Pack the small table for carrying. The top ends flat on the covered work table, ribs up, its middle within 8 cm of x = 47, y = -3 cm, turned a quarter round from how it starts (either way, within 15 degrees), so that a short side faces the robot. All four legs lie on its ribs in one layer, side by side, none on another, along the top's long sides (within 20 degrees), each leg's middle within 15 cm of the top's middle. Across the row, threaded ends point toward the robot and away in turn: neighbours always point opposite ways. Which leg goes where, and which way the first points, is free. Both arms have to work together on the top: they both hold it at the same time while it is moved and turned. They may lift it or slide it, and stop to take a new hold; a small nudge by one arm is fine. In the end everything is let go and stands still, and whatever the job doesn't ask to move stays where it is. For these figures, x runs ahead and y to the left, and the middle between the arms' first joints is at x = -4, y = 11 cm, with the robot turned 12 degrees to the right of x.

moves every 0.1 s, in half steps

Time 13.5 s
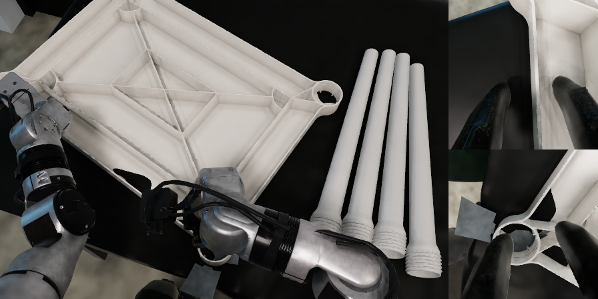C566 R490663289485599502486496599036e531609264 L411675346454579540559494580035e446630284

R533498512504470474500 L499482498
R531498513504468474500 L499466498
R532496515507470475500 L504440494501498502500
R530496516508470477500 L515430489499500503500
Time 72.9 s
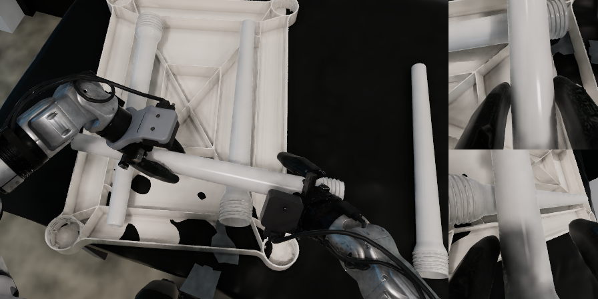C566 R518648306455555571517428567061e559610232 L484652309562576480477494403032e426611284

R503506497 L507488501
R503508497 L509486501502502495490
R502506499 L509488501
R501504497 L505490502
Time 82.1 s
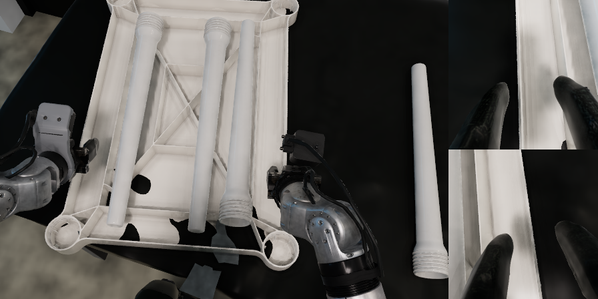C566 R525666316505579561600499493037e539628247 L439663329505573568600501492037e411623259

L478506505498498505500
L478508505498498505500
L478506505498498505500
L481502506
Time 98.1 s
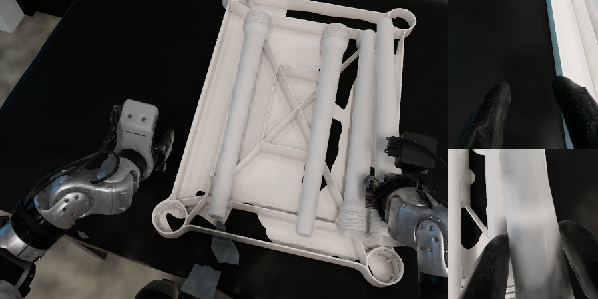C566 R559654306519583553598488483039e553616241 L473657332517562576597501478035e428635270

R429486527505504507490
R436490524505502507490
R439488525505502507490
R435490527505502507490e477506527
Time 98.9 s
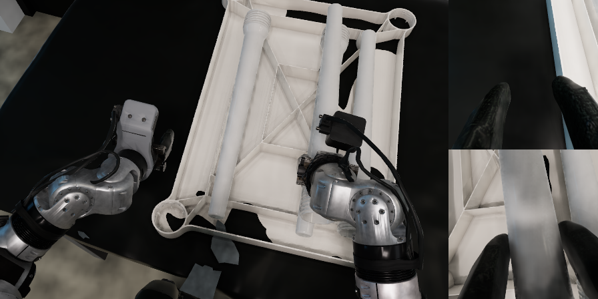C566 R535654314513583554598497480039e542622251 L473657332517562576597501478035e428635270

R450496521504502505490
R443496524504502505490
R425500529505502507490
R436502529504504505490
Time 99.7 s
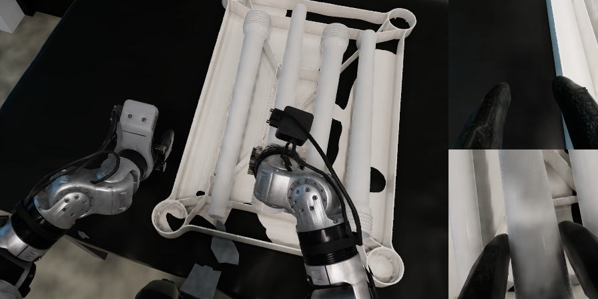C566 R520660320510583555598502478039e533625255 L473657332517562576597501478035e428635270

R495526504
R493526503
R493520505
R493514505
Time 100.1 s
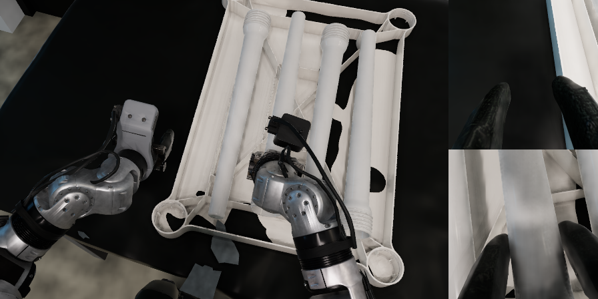C566 R520665320511583555598502478039e532626254 L473657332517562576597501478035e428635270

R495512504
R493514505
R493514503
R493512505
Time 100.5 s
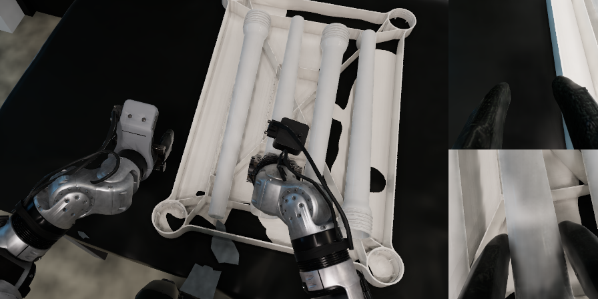C566 R520668320511583555598502478039e532627253 L473657332517562576597501478035e428635270

R493504505
R493500505
R493496503
R493496503
R493496503
R493496503
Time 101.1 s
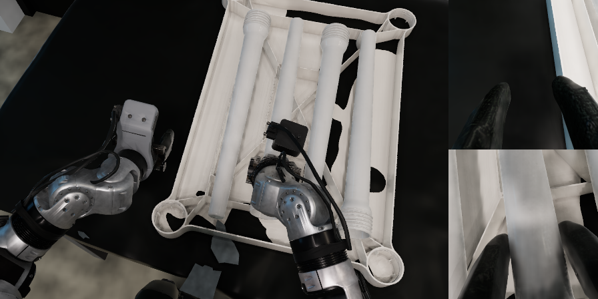C566 R519669320511583555598502478039e532627253 L473657332517562576597501478035e428635270

R495496504
R497496503
hold
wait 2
R498498501501500502514
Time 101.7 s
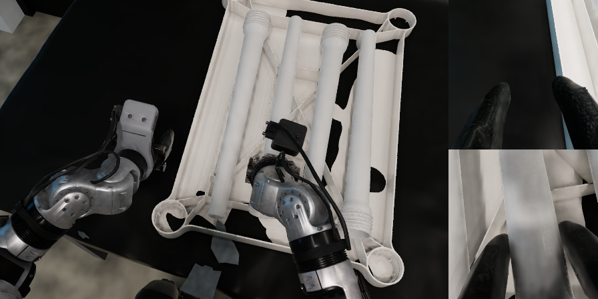C566 R519669320510582556598502478039e532627253 L473657332517562576597501478035e428635270

R498498501501500502510
R498498501501500502507
hold
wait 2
R502480499502500499500
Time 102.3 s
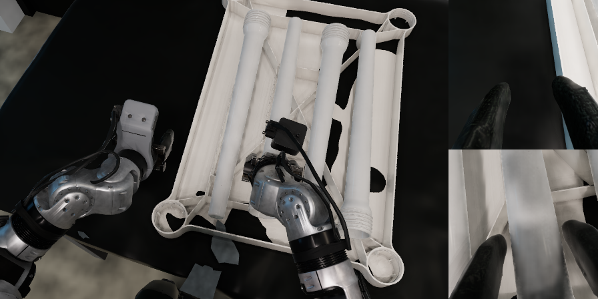C566 R519668321510582557598503478048e532627253 L473657332517562576597501478035e428635270

R502460499
R512424493507500497500
R521402487514500496500
R539420473517500495500
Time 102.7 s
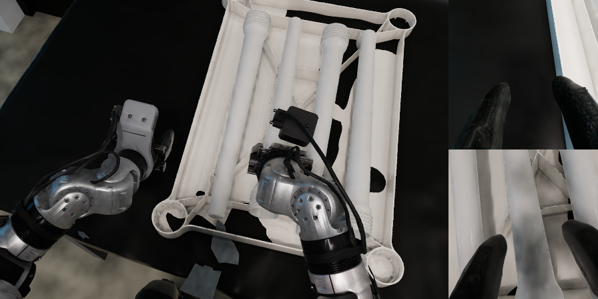C566 R521655320511578561598503478048e535626252 L473657332517562576597501478035e428635270

R553452461515500494500
R558472457515500494500
R553476461515498494500
R547482463513498495500
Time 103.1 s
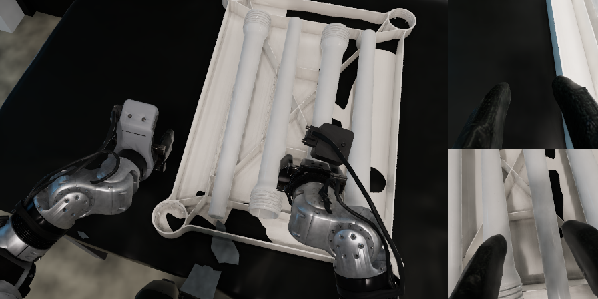C566 R532650313515572568597501478048e542628244 L473657332517562576597501478035e428635270

R539486469511498495500
R532488474509498496500
R528492480507500497500
R527494482505502496500
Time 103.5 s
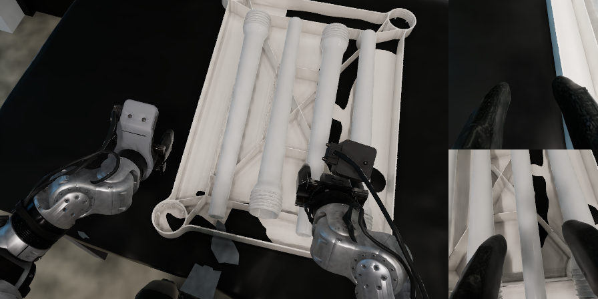C566 R537647309515568572598500479048e546629238 L473657332517562576597501478035e428635270

R524496486506502498500
R522498486
R521500487
R520500490503502497500
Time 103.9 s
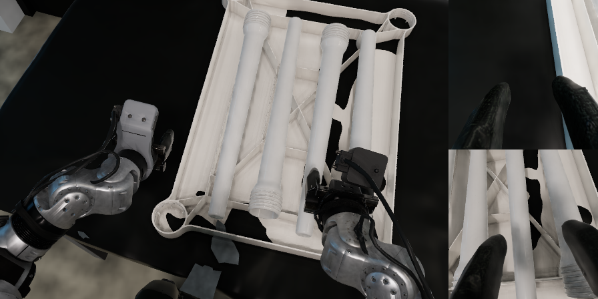C566 R540646307515566574598500479048e547629235 L473657332517562576597501478035e428635270

R521500487
R520500490
R515500494
R511504495
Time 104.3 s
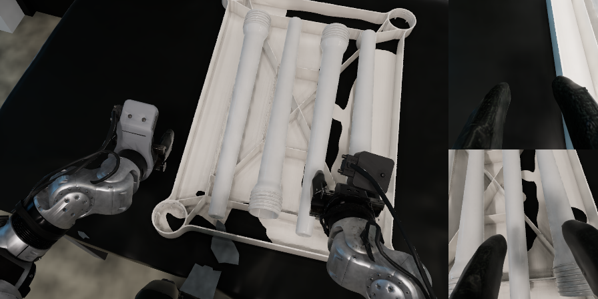C566 R541646306516565575598500480048e548628233 L473657332517562576597501478035e428635270

R510504494
R510506494
R508506494
R509506496
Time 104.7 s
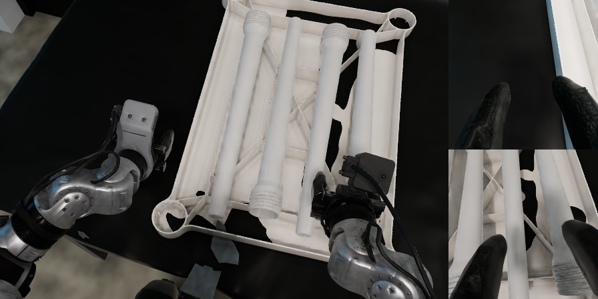C566 R542646306516565574598499479048e548629233 L473657332517562576597501478035e428635270

R507502497
R506502498
R504502498
hold
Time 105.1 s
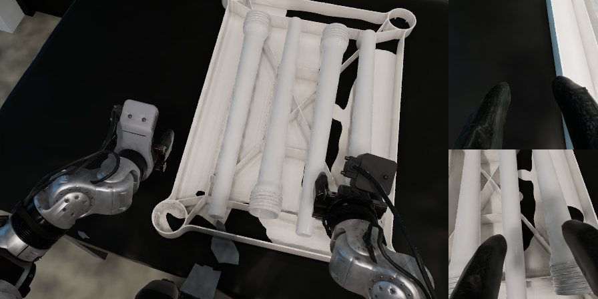C566 R542646305517565574598499478048e548628232 L473657332517562576597501478035e428635270

hold
hold
hold
hold
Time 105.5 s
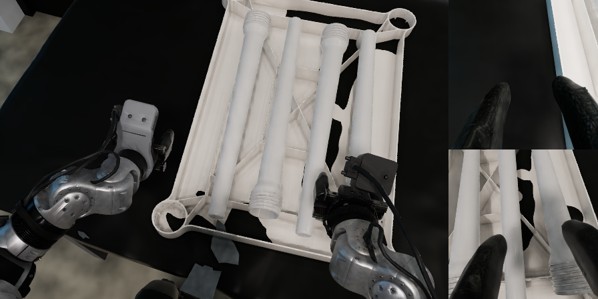C566 R543646305517565574598499478048e548628232 L473657332517562576597501478035e428635270

hold
hold
hold
hold
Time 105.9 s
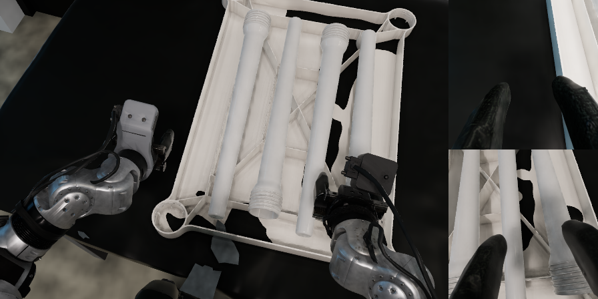C566 R543646305517565574598499478048e548628232 L473657332517562576597501478035e428635270

hold
hold
hold
hold
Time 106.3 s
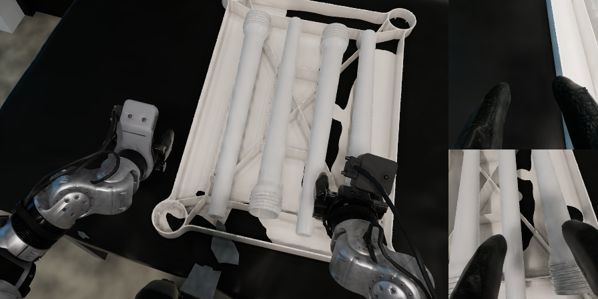C566 R543646305517565574598499478048e548628232 L473657332517562576597501478035e428635270

done
